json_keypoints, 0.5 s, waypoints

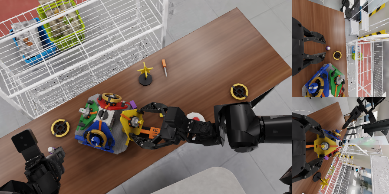R 403 -53 154, 66 60 -45, 67 -74 0, 90. L 452 224 140, 50 -2 -87, -4 -100 0, 38. Camera 152 51 1089, 31 -18 -93, -51 -86 0
{"right": {"points": [323.5, -124.9, 207.7, 366.6, -12.3, 154.2, 439.8, -94.0, 153.6]}, "left": {"points": [392.8, 226.5, 243.7, 451.4, 195.1, 139.7, 453.6, 252.8, 139.5]}}

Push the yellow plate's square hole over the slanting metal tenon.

{"right": {"points": [327.5, -110.0, 201.8, 375.4, -2.3, 149.7, 439.0, -71.4, 150.0]}, "left": {"points": [392.8, 226.6, 243.7, 451.3, 195.0, 139.7, 453.6, 252.9, 139.5]}}
